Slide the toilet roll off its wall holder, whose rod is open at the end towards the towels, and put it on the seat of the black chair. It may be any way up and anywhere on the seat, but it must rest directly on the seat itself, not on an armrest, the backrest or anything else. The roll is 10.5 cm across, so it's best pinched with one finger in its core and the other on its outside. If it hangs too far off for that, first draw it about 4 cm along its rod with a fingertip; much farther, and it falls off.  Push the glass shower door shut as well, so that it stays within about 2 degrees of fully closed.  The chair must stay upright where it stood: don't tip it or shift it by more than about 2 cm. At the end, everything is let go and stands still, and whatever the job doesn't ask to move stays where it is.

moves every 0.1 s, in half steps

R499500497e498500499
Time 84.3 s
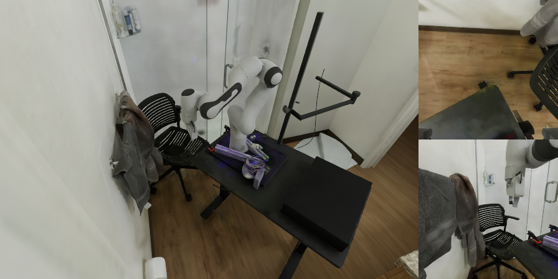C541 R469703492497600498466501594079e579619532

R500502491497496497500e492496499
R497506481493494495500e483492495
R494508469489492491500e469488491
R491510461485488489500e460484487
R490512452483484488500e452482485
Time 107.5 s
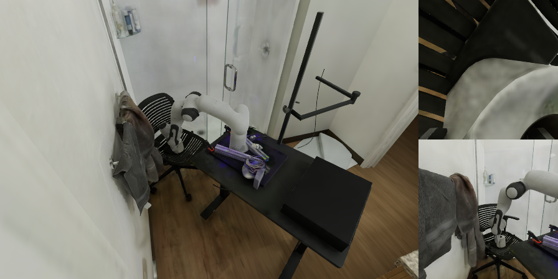C541 R424820594525594523485480597050e471681540

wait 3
R500492500
R497484501
R494462504
R493444506
R529430504501514503528
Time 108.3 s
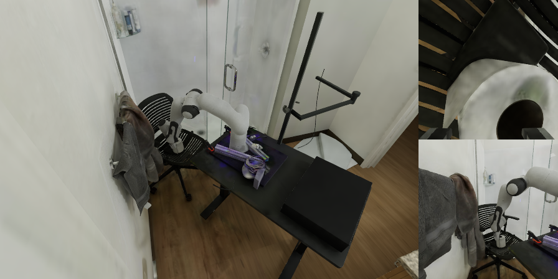C541 R423812595524594522488480597056e473674540

R566428498501530507528
R587430495502536510516
R579428495504534511500
R572428495502534510500
R575430494501534512500
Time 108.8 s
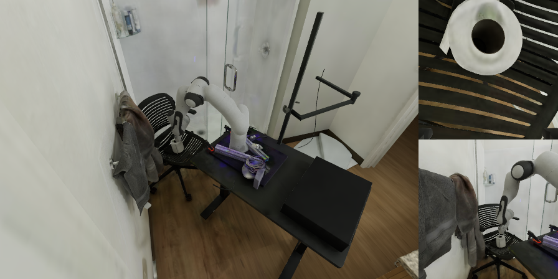C541 R441795595522596517518479596079e480654538

R576430496501536512500
R576428496502536510500
R574428495502534510500
R572428495504534511500
R544460495502518505500
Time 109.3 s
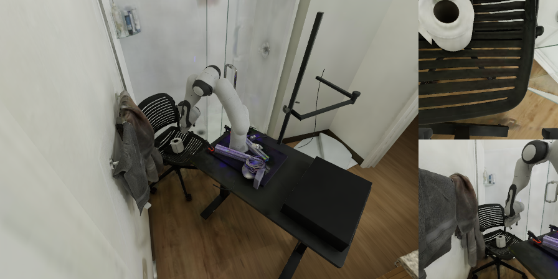C541 R462775594517598512552481583078e496634536

R512488497
R493508501
R497506501
hold
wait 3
R505500504500502500500e501500503
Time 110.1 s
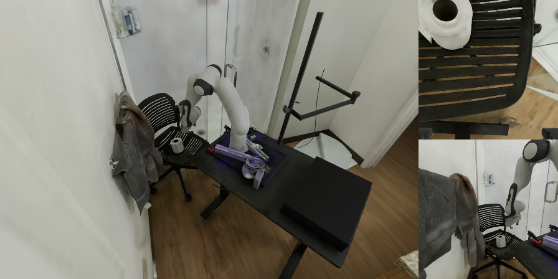C541 R462775594517598512553481583078e497633536

R515498515499506502500e506498511
R532498532499510502500e515496526
R551498544500512504500e524492539
R564496552500516504500e533490549
R576496555499520506500e540488553
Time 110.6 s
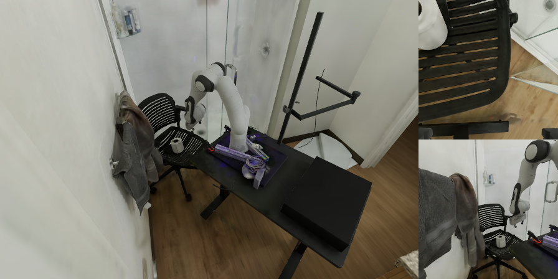C541 R472774602516598510562482577078e501632542

R585494561499522506500e548488556
R595492561501524507500e557486555
R606492557503526508500e564486552
R613490552503528508500e571484547
R618488545503528508500e576484542
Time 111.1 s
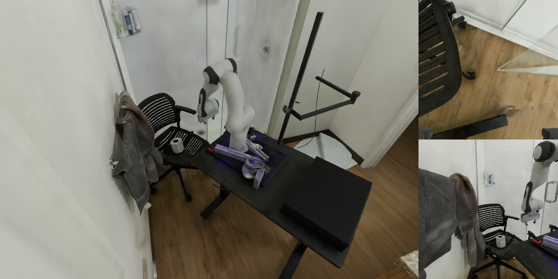C541 R503772620513599507582485556078e518628556

R618486539505528509500e580484533
R620486531507528510500e579486524
R619486522507528510500e576486516
R612486514506526507500e573488508
R603484508506522507500e568488499
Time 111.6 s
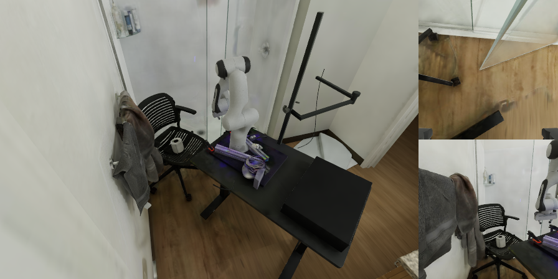C541 R535768627508599510594489531078e537625561

R595484502507522505500e561488496
R584486498507520505500e552490492
R569488493507516503500e543492491
R555490494505512502500e533494490
R538494493504510502500e523496493
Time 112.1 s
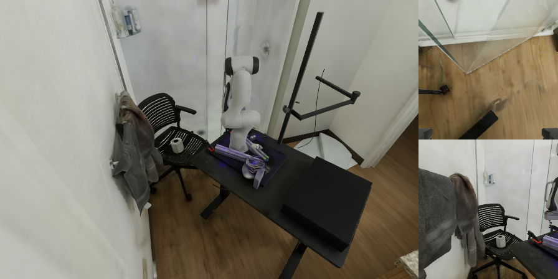C541 R555765626507599514598491515078e548622560

R519496497501506503500e513498495
R503498499e505498498
hold
hold
hold
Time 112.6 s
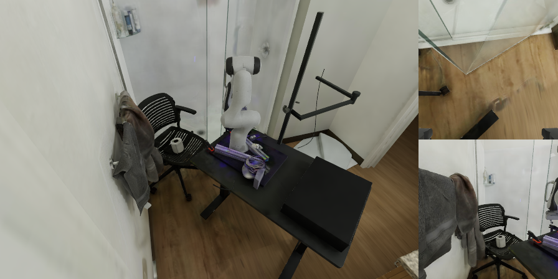C541 R557765626507599514599492513078e550622559

hold
R516510522509488504500
R533524545515478505500
R541530546515482506500
R527530547515482506500
R517522556516476507500
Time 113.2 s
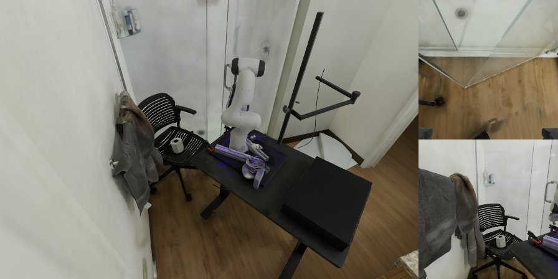C541 R563769636499596526595493529078e562629568

R523524547513480506500
R521530551514482508500
R513524560516478507500
R511522555514480508500
R509526554514482508500
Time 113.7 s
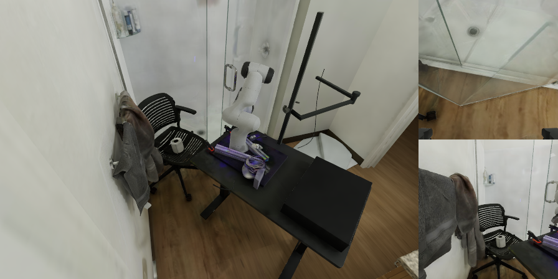C541 R568775648489593536590494544078e578640575

R499522561516478507500
R497524562515480506500
R492524562513482506500
R485520563513482506500
R483516554508486506500
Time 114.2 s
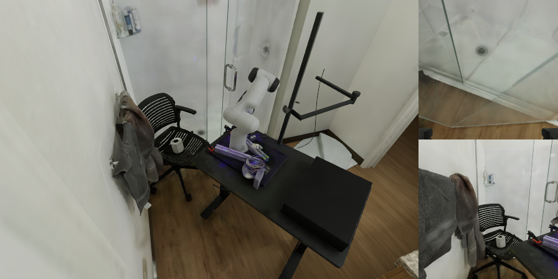C541 R566781665476586545580491559078e592655578

R485516544507488505500
R483510538507488503500
R479506532505494502500
R483506523
R486502516
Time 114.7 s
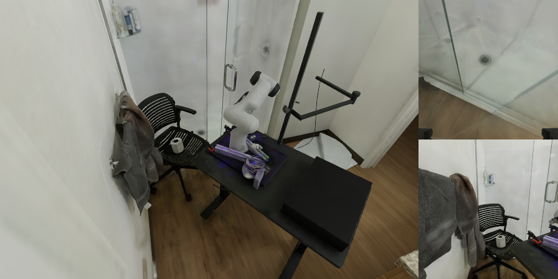C541 R562782673471583547576491564078e595663580

R486502516
R500500500
R500500500
R502500495
hold
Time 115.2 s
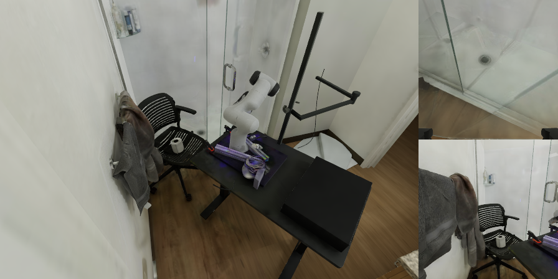C541 R561782674471584547577491564078e595663581

hold
hold
hold
hold
hold
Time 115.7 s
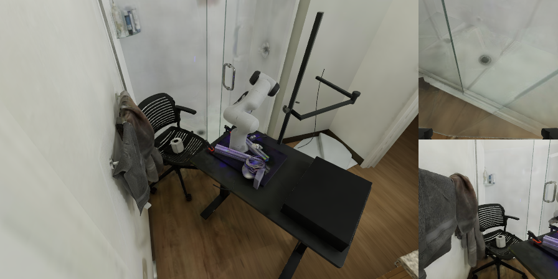C541 R561782673471583547577491564078e595663581

hold
hold
hold
hold
hold
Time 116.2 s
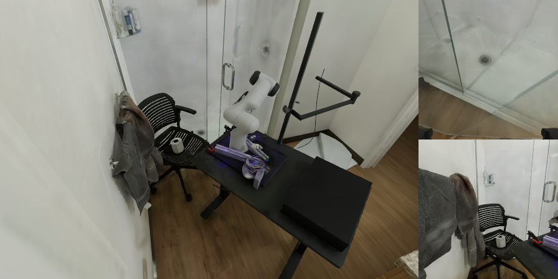C541 R561782673471583547577490564078e594663581

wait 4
R494504508
R489508515497502501500
R488508517
R492504514498504499500
R496500509
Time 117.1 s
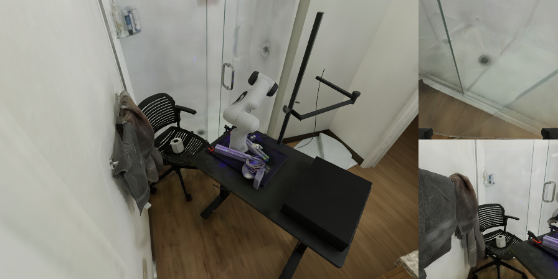C541 R559783676472584547578491562078e592664583

R494500508
R494500508499502502500
R497500507
R494502508500502500500
R492500509500504500500
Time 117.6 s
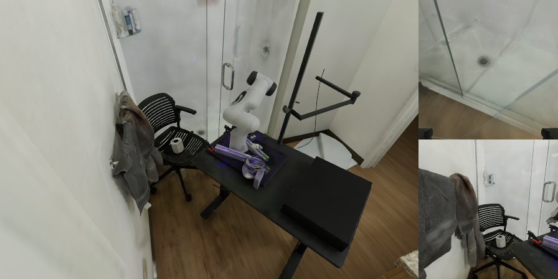C541 R557783678472584547579492561078e590664584

R493500510
R491500511
R490500513499502502500
R489500515499504502500
R488500519497506501500
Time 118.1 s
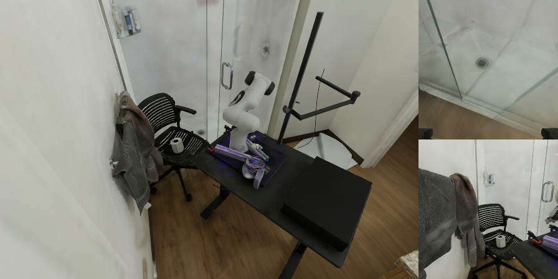C541 R555783681473584548581493558078e587665587

R485500520
R483500523498506499500
R482500527500506500500
R480502531500506500500
R479502532499508502500
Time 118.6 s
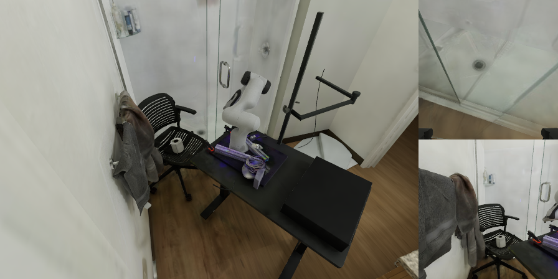C541 R551783687476584549584493554078e581666590

R475502537499510502500
R474502539499510502500
R475502542499510502500
R475502542499510502500
R477502542497510501500
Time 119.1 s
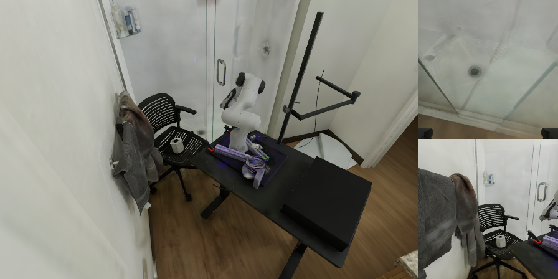C541 R544783697479584551589495546078e572669595

R480502541497510501500
R481502544499510502500
R483504545499510502500
R483504545497510501500
R483502545497510501500
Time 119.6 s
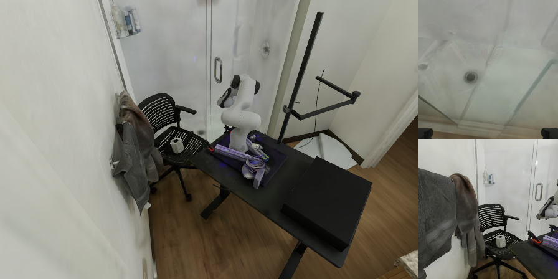C541 R539783708482584551593497538078e564674598

R484502541499508502500
R487502534499508502500
R496504520
R496502518
R495502517499504502500
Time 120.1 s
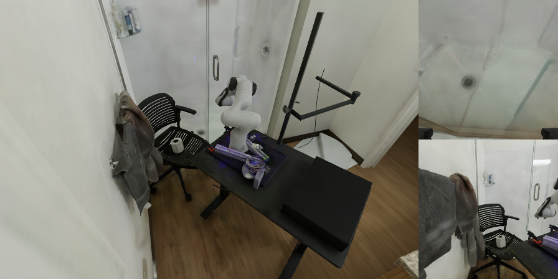C541 R536783715484584552594498533078e560678600

R494502519
R495502511
R499502508498504499500
R500502511
R494502513500504500500
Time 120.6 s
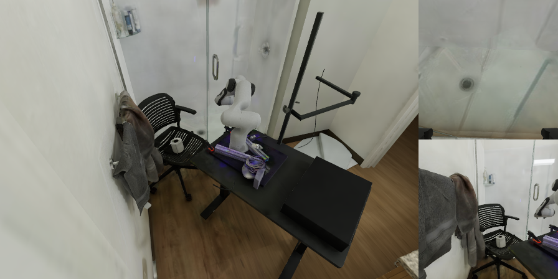C541 R535783718485584553595498531078e557681601

R496502514
R502504510
R499502506
hold
hold
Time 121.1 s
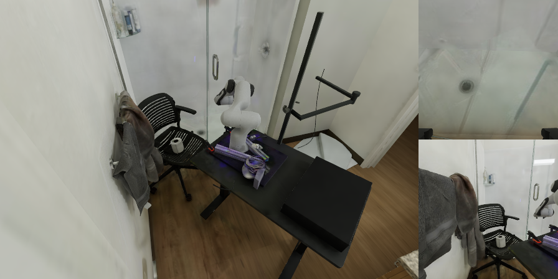C541 R534783720485583553595498530078e556682601

hold
hold
hold
hold
R510484478497502501500
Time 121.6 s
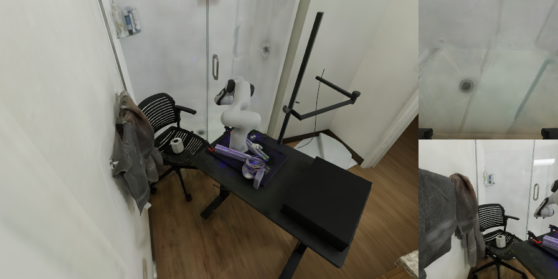C541 R535783720485584553596498529078e557681601

R517468457
R521452437
R519452432
R508476458
R503494484
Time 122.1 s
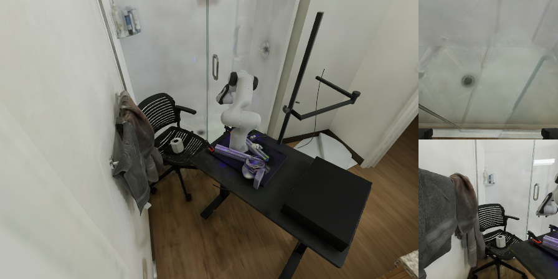C541 R539774708485584552596499529078e560666596

R499504502
hold
hold
hold
hold
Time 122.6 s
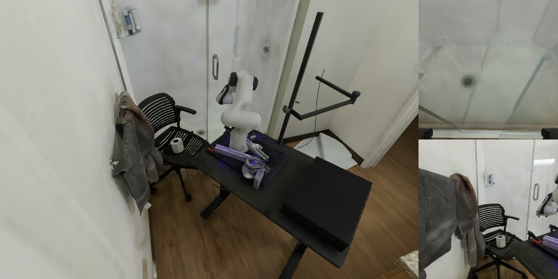C541 R538775708485584552596499529078e560666597

hold
hold
hold
hold
hold
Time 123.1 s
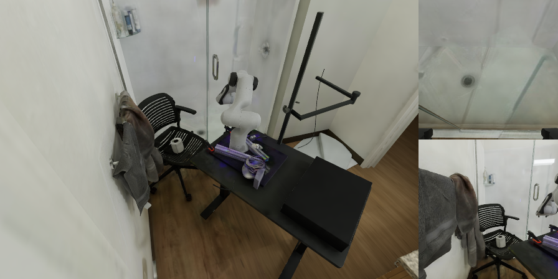C541 R539775708485584552596499529078e560666597

hold
hold
hold
hold
hold
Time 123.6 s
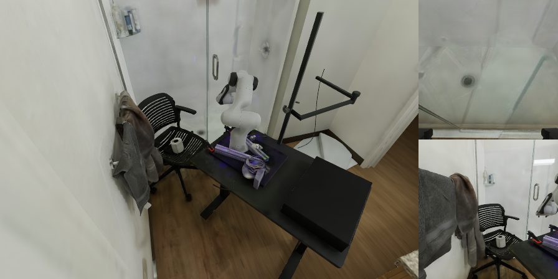C541 R539775708485584552596499529078e560666597

hold
hold
hold
hold
hold
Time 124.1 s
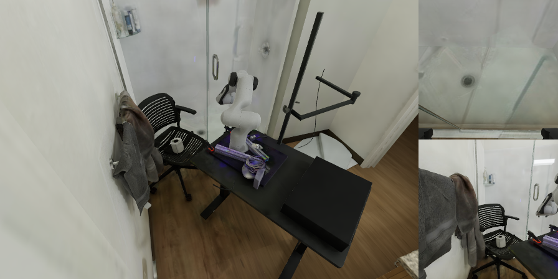C541 R539775708485584552596499529078e560666597

done
